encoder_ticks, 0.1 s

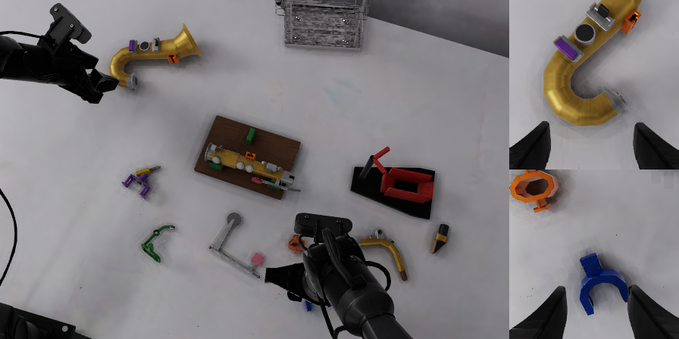R joints 38 104 -56 -1 46 30, 232 -98 43, 0 -2 -100, 20 -98 2, 41. L joints 22 122 -76 -56 43 91, 461 379 63, 50 -36 -79, -48 -87 10, 59. Camera 91 -45 899, 32 12 -94, 34 -94 0
2481,3236,1414,2040,2575,2390,41,2301,3434,1183,1416,2535,3085,59

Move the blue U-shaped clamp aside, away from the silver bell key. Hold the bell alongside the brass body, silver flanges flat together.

2480,3209,1442,2043,2564,2298,42,2313,3495,1113,1365,2569,3158,59
